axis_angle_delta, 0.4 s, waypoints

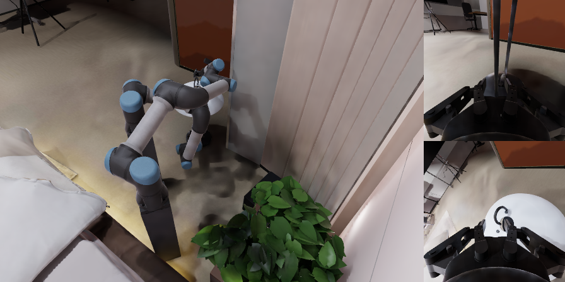R 480 598 599, -28 68 -68, 83 -18 -52, 46. L 421 560 95, 18 89 -41, 98 -20 0, 46. Camera 45 -1008 1660, 22 66 -72, 95 -32 0

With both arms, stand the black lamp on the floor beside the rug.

right position: -1.6 4.0 -4.0; rotation: -0.24 -0.08 -0.97 1.6
left position: 1.3 4.6 -2.4; rotation: 0.00 0.00 -1.00 1.0; gripper: 4.6
